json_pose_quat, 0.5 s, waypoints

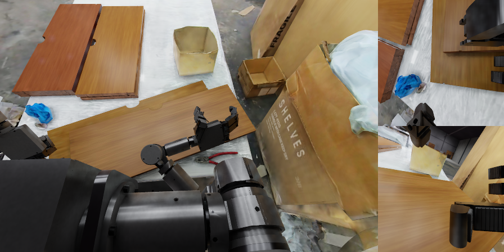R 370 -423 171, 94 2 -34, 8 95 30, 124, tips -60 -28 152, -103 -169 146, -79 -190 142, -6 -90 64. L 268 295 138, 59 46 -67, -30 -64 -71, 129, tips -62 47 147, -95 193 126, -74 219 119, -11 105 33. Camera 27 -297 758, 44 -4 -90, -4 -100 2
{"right": {"position": [0.370, -0.423, 0.171], "rotation": [0.564, 0.121, 0.811, 0.098], "gripper": 0.124, "thumb": [-0.060, -0.028, 0.152], "index": [-0.103, -0.169, 0.146], "middle": [-0.079, -0.190, 0.142], "ring": [-0.006, -0.090, 0.064]}, "left": {"position": [0.268, 0.295, 0.138], "rotation": [0.333, -0.873, 0.265, -0.238], "gripper": 0.129, "thumb": [-0.062, 0.047, 0.147], "index": [-0.095, 0.193, 0.126], "middle": [-0.074, 0.219, 0.119], "ring": [-0.011, 0.105, 0.033]}}

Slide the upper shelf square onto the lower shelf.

{"right": {"position": [0.374, -0.500, 0.153], "rotation": [0.354, 0.120, 0.919, 0.123], "index": [-0.102, -0.169, 0.146]}, "left": {"position": [0.269, 0.293, 0.139], "rotation": [0.332, -0.872, 0.265, -0.242], "index": [-0.095, 0.192, 0.126], "ring": [-0.011, 0.105, 0.032]}}
